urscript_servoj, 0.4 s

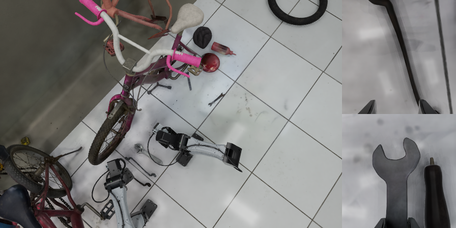R joints 19 35 17 -41 11 18, 180 -202 57, 54 -1 -84, -3 -100 0, 16. L joints -34 78 58 -66 -1 -18, 196 103 118, 7 -3 -100, -27 -96 1, 30. Camera 6 -77 1420, 15 -18 -97, -81 -59 -1
servoj([0.3370, 0.6054, 0.2958, -0.7132, 0.1977, 0.3096]) # right
rq_move(215) # right
servoj([-0.5856, 1.3654, 1.0122, -1.1476, -0.0141, -0.3153]) # left
rq_move(177) # left

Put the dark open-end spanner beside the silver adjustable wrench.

servoj([0.7471, 0.8187, 0.3476, -0.6507, 0.4219, 0.6922]) # right
rq_move(255) # right
